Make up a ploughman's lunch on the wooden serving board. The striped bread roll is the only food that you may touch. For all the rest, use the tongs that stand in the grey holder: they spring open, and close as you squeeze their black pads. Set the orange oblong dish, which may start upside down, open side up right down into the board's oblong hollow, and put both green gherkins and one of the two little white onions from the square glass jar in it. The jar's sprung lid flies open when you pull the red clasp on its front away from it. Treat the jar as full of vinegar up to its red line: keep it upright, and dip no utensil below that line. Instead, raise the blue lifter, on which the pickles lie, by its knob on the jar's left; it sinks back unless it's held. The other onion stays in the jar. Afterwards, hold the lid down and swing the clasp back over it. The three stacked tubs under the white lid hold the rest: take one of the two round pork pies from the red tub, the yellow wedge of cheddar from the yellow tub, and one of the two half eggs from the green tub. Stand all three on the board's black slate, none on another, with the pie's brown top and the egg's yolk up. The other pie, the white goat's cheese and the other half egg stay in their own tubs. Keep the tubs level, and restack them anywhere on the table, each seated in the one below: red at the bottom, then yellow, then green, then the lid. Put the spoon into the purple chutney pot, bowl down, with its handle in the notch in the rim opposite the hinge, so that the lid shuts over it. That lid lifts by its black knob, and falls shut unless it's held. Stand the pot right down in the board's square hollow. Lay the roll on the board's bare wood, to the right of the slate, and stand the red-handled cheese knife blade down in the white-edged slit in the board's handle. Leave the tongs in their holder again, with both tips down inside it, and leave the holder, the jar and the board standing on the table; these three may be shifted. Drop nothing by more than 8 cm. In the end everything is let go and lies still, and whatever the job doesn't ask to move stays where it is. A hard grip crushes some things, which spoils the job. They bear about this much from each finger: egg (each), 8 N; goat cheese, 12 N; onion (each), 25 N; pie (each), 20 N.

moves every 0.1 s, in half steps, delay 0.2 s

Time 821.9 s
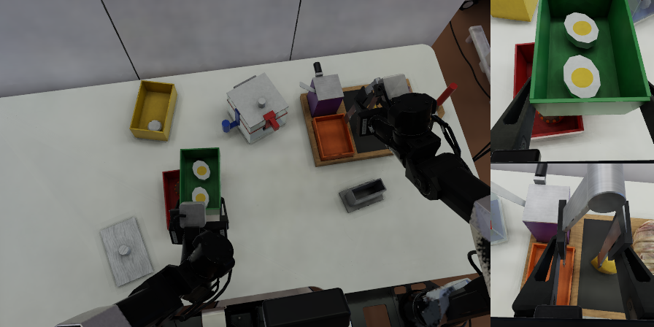C571 R562689352479552583597499525046 L478702300497545589600499503082

R445500478500488502500 L551518521498514502490
R445502478500488500500 L545530520500514502490
R437504475498486498500 L549544521500516502490
R424504471498482500500 L555560524497516504490
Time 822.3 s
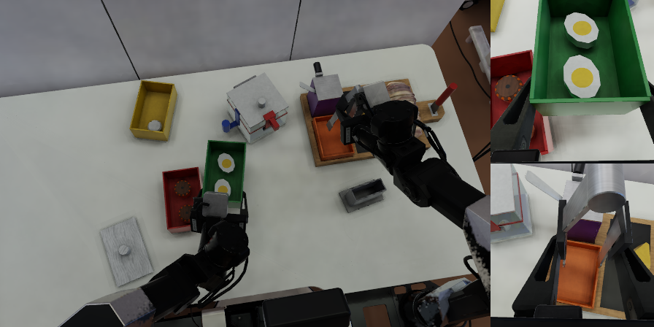C571 R552689348472551581594499534046 L489704305508545589600499491082

R443504478498486500500 L534552514495512505490
R443504478500486500500 L523552508495508503490
R433504474500486500500 L517554509500506502490
R422504470500482500500 L517570507497506504490
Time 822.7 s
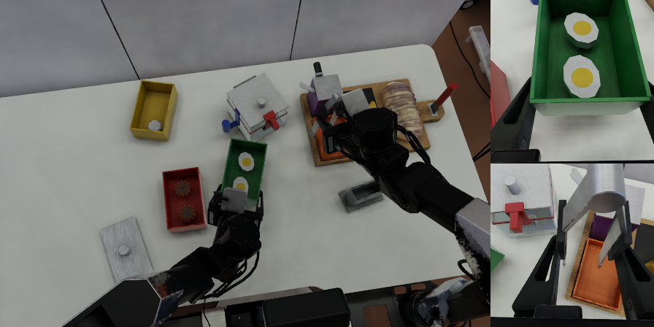C571 R541689343464552578591499542046 L498712308516545588598499483082

R416506467498480500500 L506564501495504505490
R418506468498480498500 L500542498
R418508470498482498500 L498520500
R418508468498482500500 L498512502
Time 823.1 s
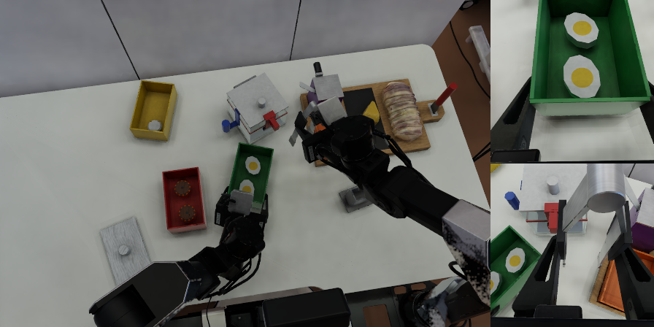C571 R529688338456551574586499551046 L501721309518546587598499480082

R422510468498482500500 L496512499
R430510472498484498500 L496508499
R447510479498488498500 L496510499
R456514482498490498500 L496510499
